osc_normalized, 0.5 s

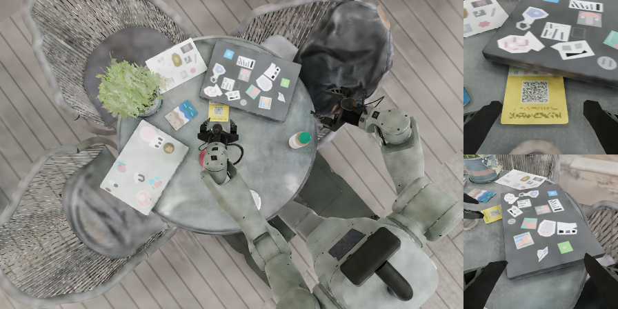R 353 -293 193, 78 23 -58, 28 -96 -2, 82. L 560 -15 48, 53 -52 -67, -70 -72 0, 82. Camera 378 86 1230, 4 -4 -100, -68 -74 0

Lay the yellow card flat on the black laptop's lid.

[0.000, 0.000, 0.000, 0.000, 0.000, 0.000, -1.00, 0.038, -0.037, -0.075, 0.023, -0.007, 0.003, -1.00]
